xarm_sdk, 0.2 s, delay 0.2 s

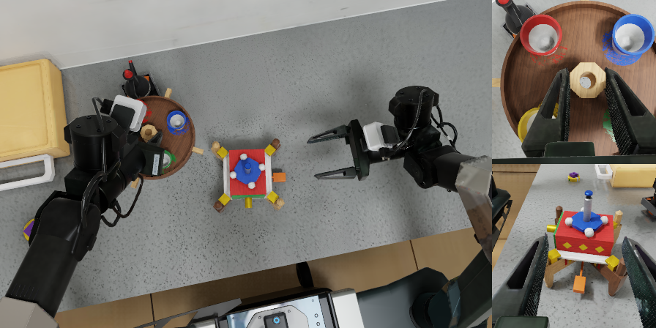R 331 -136 190, 3 99 -10, 100 -3 0, 59. L 423 156 231, 61 -33 -72, -47 -88 0, 27. Camera 199 27 902, 20 -4 -98, -20 -98 0
right.set_servo_cartesian([330.8, -136.1, 189.9, 179.0, -84.2, 89.5])
right.set_gripper_position(562)
left.set_servo_cartesian([422.7, 155.8, 230.8, 179.8, -43.7, -28.0])
left.set_gripper_position(258)

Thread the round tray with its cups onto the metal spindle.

right.set_servo_cartesian([331.2, -136.1, 187.7, 185.0, -84.1, 83.6])
right.set_gripper_position(570)
left.set_servo_cartesian([393.3, 97.6, 233.7, 180.2, -44.3, -38.3])
left.set_gripper_position(0)
